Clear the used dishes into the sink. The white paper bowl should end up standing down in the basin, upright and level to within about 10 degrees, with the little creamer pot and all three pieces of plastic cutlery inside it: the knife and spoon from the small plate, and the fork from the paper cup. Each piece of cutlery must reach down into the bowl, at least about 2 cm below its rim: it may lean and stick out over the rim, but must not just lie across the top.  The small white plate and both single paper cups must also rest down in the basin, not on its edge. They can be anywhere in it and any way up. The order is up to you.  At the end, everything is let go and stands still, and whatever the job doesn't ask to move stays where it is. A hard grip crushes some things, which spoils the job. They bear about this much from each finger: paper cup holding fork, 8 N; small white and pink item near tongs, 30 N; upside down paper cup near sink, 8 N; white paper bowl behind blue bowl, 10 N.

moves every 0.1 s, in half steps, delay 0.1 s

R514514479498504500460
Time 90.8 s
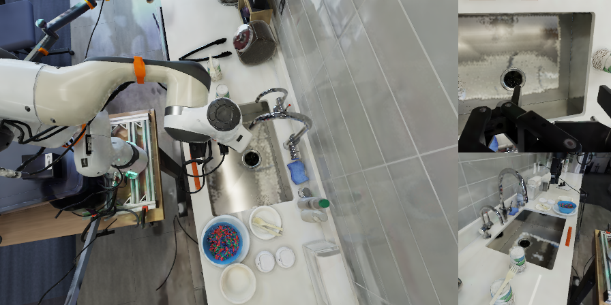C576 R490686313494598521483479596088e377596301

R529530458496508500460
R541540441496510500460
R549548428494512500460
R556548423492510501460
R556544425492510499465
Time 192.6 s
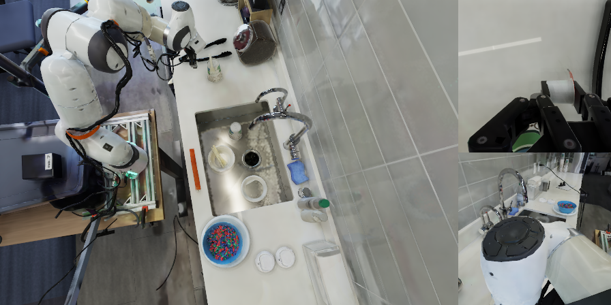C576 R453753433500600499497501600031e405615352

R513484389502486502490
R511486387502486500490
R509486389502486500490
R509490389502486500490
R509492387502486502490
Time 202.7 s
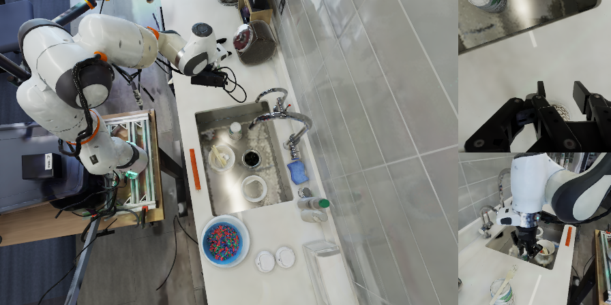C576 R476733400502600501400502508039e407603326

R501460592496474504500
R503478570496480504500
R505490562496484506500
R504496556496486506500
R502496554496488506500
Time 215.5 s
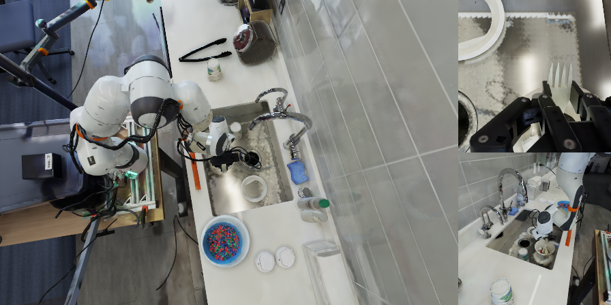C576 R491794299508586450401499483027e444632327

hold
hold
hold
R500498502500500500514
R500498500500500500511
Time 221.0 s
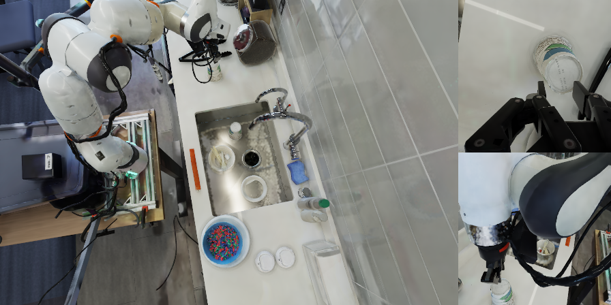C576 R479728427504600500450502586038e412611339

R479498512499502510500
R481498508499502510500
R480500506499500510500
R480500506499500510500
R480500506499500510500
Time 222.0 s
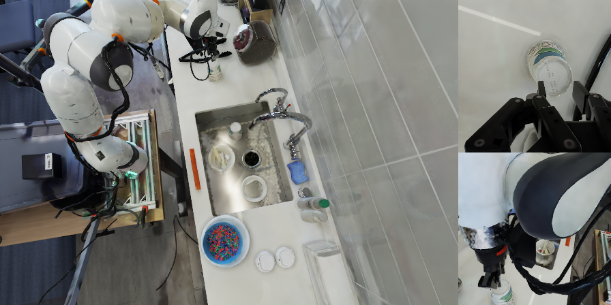C576 R476728429500600500451500587038e413611340

hold
hold
hold
hold
R502506500500500500540
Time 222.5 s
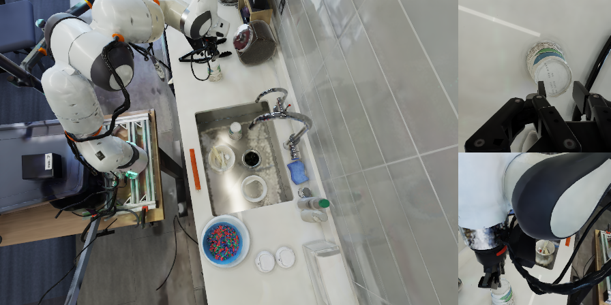C576 R476728429499600499450500587038e413612341

R504514500500500500540
R504522502500500500540
R506526504502500498533
R509528507502500498523
R511528509502500498514
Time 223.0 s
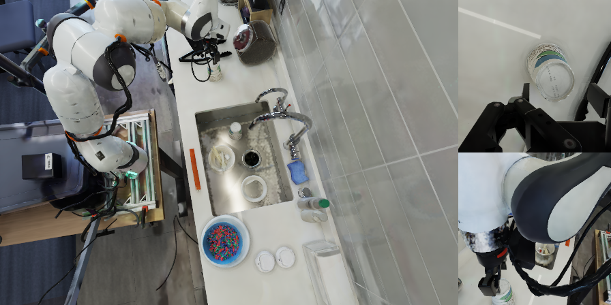C576 R476731429498600498450500587080e414613342

R511546511504500496505
R511560511
R511566507504500496500
R510552505
R512544503502500494500
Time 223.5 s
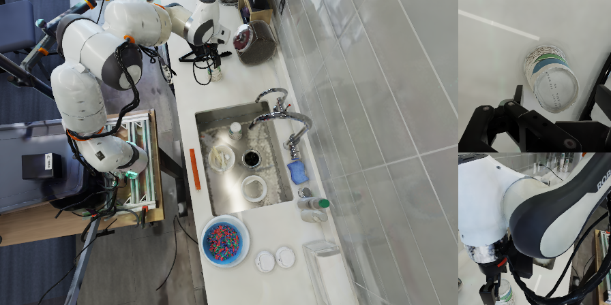C576 R475740429497600499450499587085e417616344

R512534503501500492500
R512530503501500492500
R512528503501500492500
R512528503501500492500
R512526503501500492500
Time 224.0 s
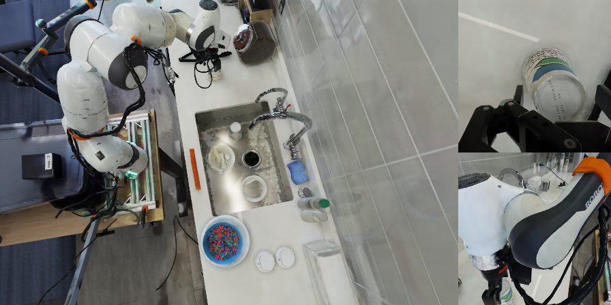C576 R475745430496600499451499587085e419618346

R512524501501500492500
R512524501501498490500
R512520503501498490500
R512514501501498490500
R512508501501500492500
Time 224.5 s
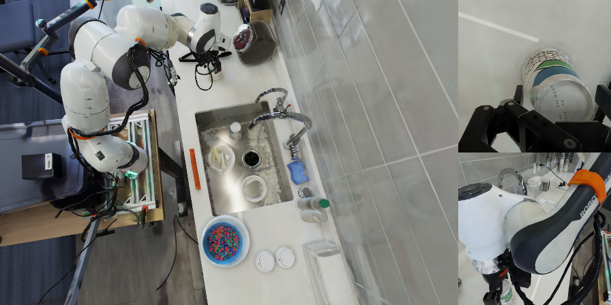C576 R475749430496600499451499587085e420620347

R512504501501500492500
R512504501501500492500
R510504501501500492500
R508504499499500492500
R502504498
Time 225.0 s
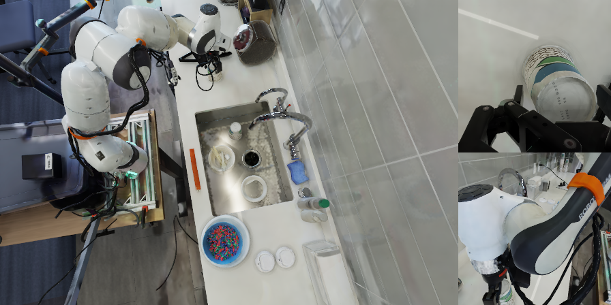C576 R477749430498600500450499587085e420620347

hold
R496500498
hold
R500498496
R500496496
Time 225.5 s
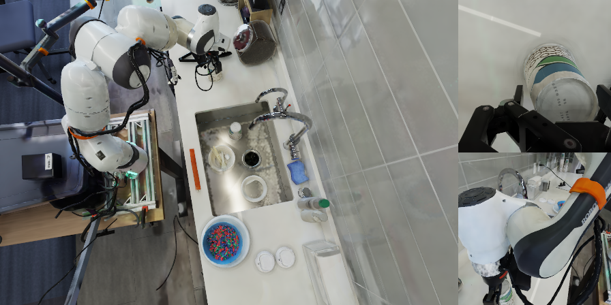C576 R477750430500600499450500587085e420620347

R500496498
R500496498
R498496498
R498496498
R498496498500500500483
R498496498500500500483
R498508498500500500487
R498522498
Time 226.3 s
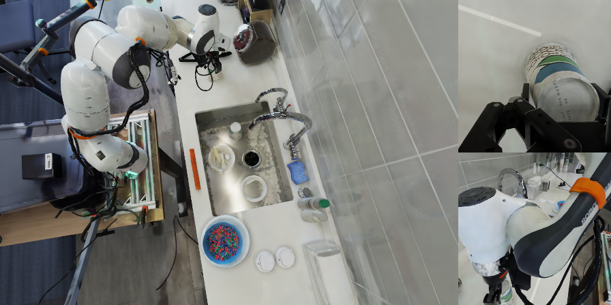C576 R477750430500600499451501587067e420620347

R500532500
R500542502
R502536504
R502532506
R502532504
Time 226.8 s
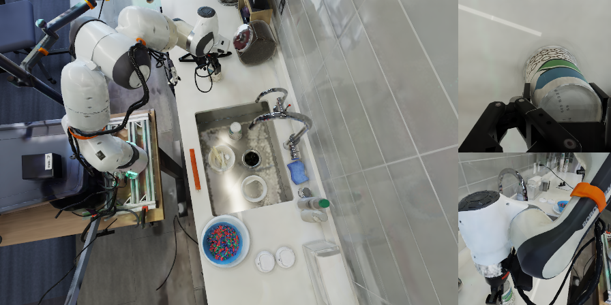C576 R477751429500600500450501587068e420620347

R502532504
R502506504
R502482504
R502458504
R502434504
R502438504
R498452500
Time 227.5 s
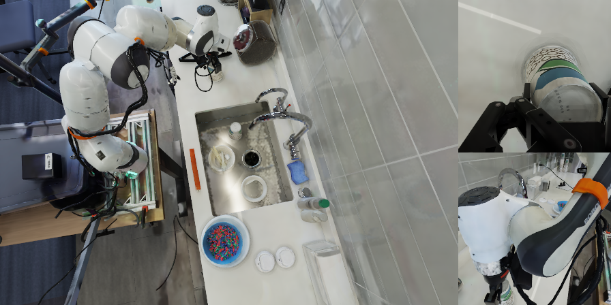C576 R478747430502600500451501587068e419619347

R494470498
R492484499498500506500
R490488499498500506500
R490488499498500506500
R492488501
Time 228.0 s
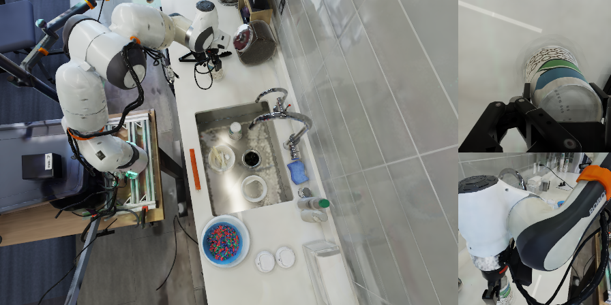C576 R477745429502600500450501587068e418618346

R496488502
R498492502
R500496502
hold
hold
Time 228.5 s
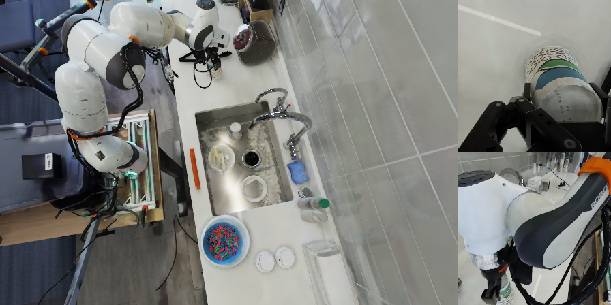C576 R477743430500600500451500587068e418617345

hold
hold
hold
R504502472
R505504441
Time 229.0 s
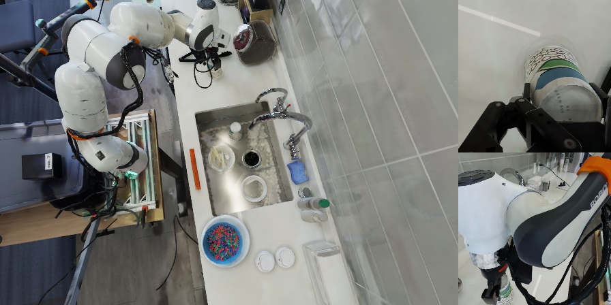C576 R477743430500600500451500587068e418617344

R505504415
R504500399500504498500
R502494396
R500492400504504496500
R500492398506504496500
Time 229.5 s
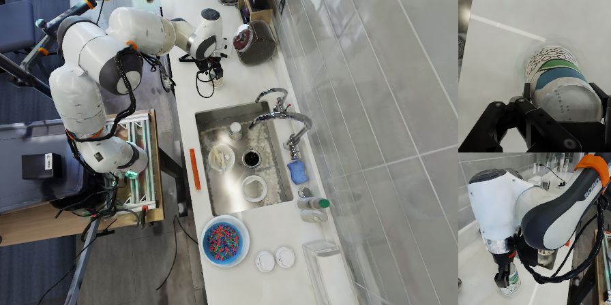C576 R479744414497600498452501588068e417613339

R502492396506504496500
R502492398504504494500
R504492397504504494500
R504492399504504494500
R504492401504504494500
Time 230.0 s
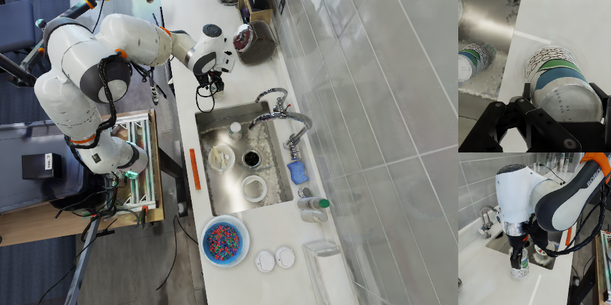C576 R481744395497600498454501589068e414608331

R506492401504504494500
R508494401506504494500
R508496403506506494500
R508504403504506494500
R508510403504506494500
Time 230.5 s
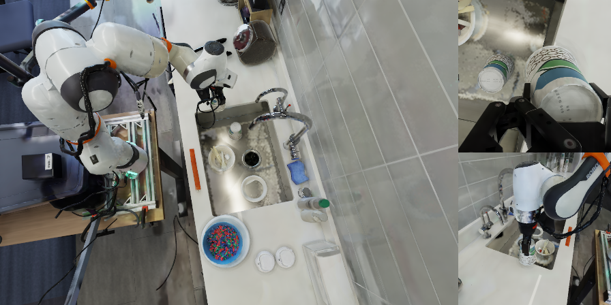C576 R483744377497600498457500590068e411604324

R507514411504506494500
R504532419504506494500
R502548428504508494500
R500550444504506494500
R495566458504506494500
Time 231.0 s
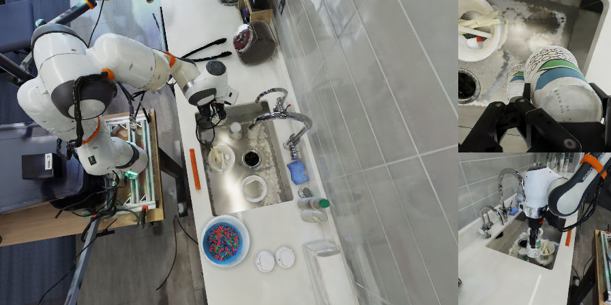C576 R484749362497600499461500592068e412604321

R494580468504506494500
R494592472502506494500
R492600477502508496500
R492604481502508496500
R493604485502508494500
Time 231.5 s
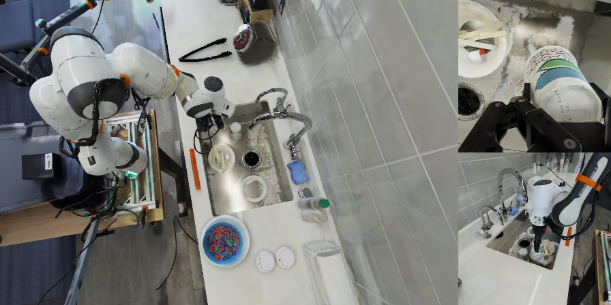C576 R481764356497600499463500593068e419608324

R493604489502510494500
R491604491502512494500
R493598492502512494500
R498574496500508494500
R504564500500508494500
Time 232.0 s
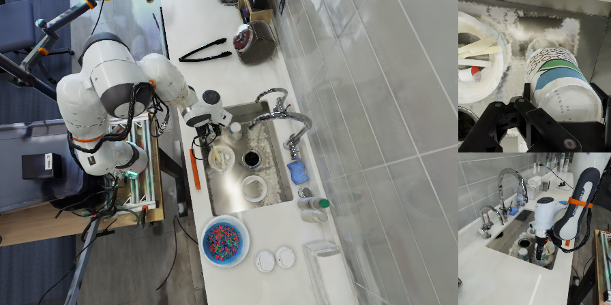C576 R477781354497600500468499595068e430617328

R510554505500506494500
R515550507502506494500
R512548505502504494500
R512542505500504494500
R512538503500504494500
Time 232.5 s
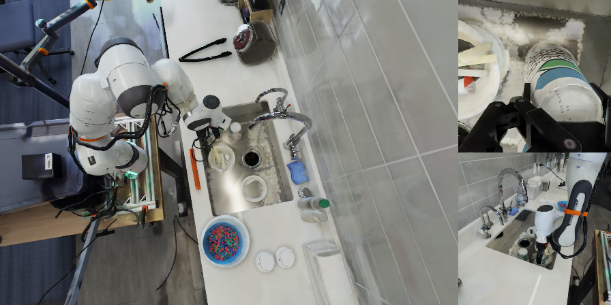C576 R477788354496600500469499595068e435623331

R512532503499504492500
R512530503501504492500
R510530503501504492500
R510528503500504494500
R510522503500504494500
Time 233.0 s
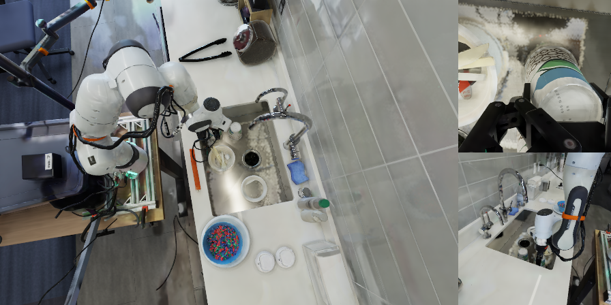C576 R477792354497600500470499595068e437626332

R510516505500504494500
R510510503500504494500
R510508503499504492500
R508508503499502492500
R508508503500502494500
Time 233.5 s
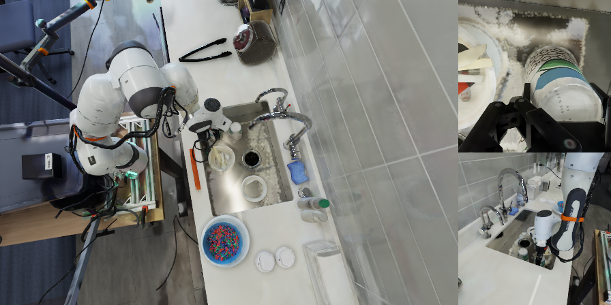C576 R478793354498600500470500596068e438628333

R504508504
R504506502
R504502500
hold
hold
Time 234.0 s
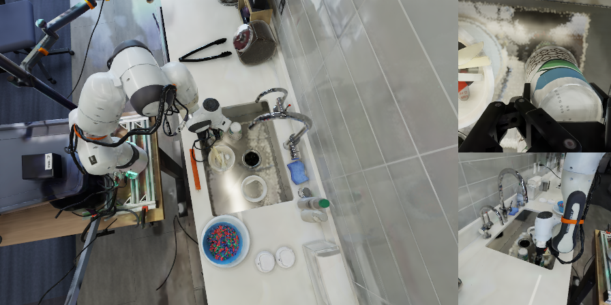C576 R478795354499600499471500596068e438629334

hold
hold
hold
hold
R500498498500500500514
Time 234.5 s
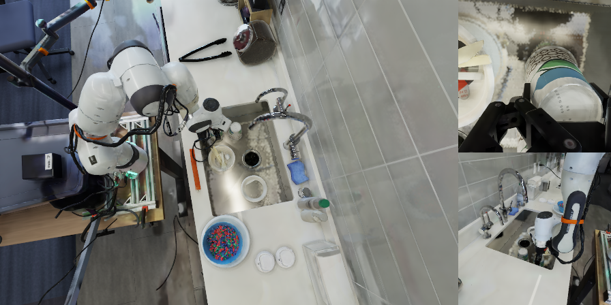C576 R478795354500600499471500596068e438629334

R500498498500500500514
R500498498500500500511
hold
R498460500
R498420500
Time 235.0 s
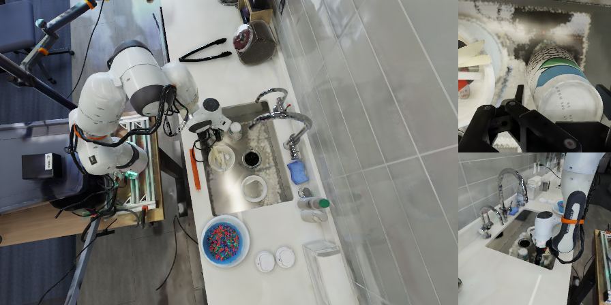C576 R479794354500600499471500596082e437627333

R498382498
R490354495
R481340491
R475338488
R471340488
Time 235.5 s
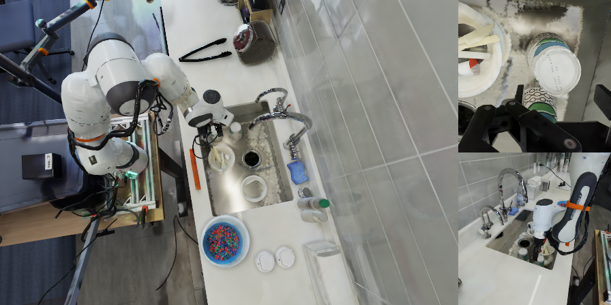C576 R482774356502600500471501596082e426615328

R469344488
R469388488
R469430488
R469468488
R471490490
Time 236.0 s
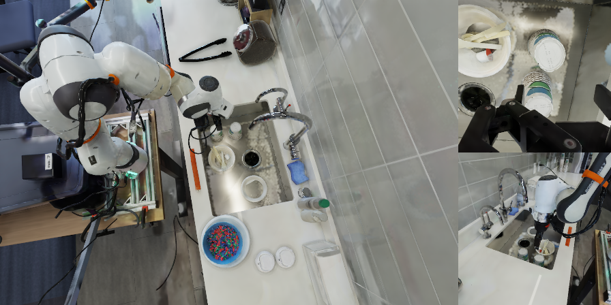C576 R481755355502600500471501596082e412604321

R475496494
R480496496
R486492497
R492492499
R496492500
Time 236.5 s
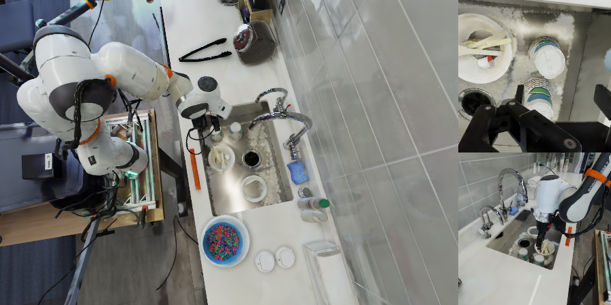C576 R479755354500600499471501596082e411603320

R498496500
R498498502
hold
hold
hold
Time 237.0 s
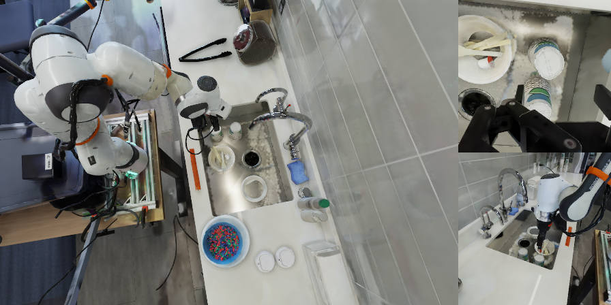C576 R478754354500600499471500596082e410603319

hold
hold
hold
hold
hold
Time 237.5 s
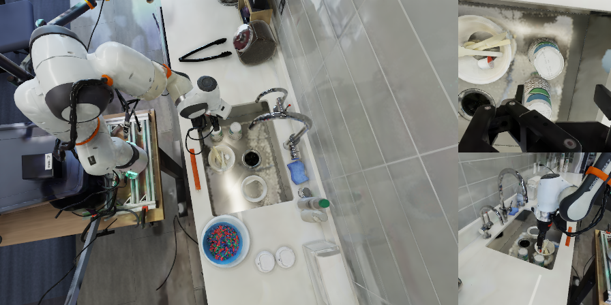C576 R478754354500600499471500596082e410603319

hold
hold
hold
hold
hold
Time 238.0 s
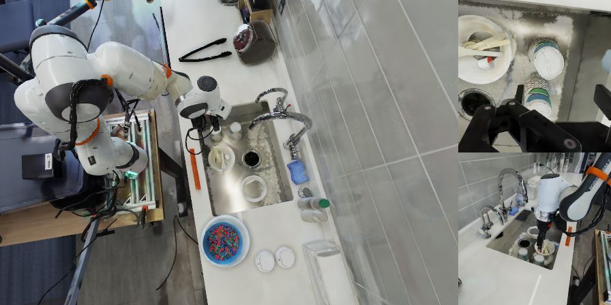C576 R478754354500600499471500596082e410603319

hold
hold
hold
hold
hold
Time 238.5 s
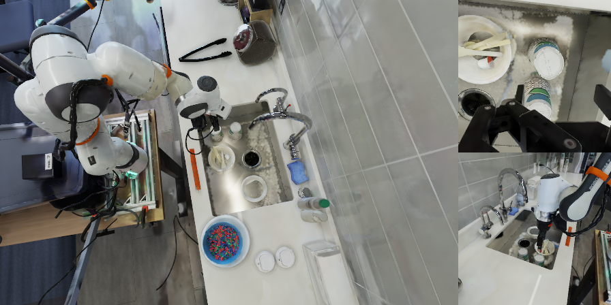C576 R478754354500600499471500596082e410603319

done
